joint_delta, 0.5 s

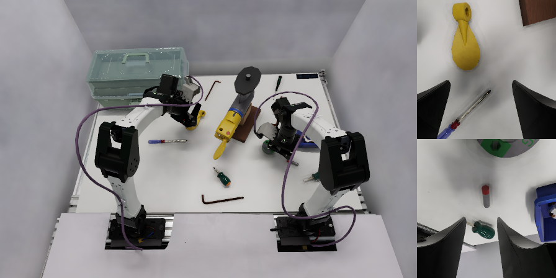R joints 12 98 67 -62 3 -48, 264 -279 69, -3 -6 -100, 87 -50 0, 39. L joints -17 109 83 -31 21 18, 421 125 102, 38 -48 -79, -68 -73 12, 81. Camera -167 25 946, 50 2 -87, -1 -100 -2

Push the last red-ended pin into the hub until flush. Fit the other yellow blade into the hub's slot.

R500500500499500500501 L493529483569463533501
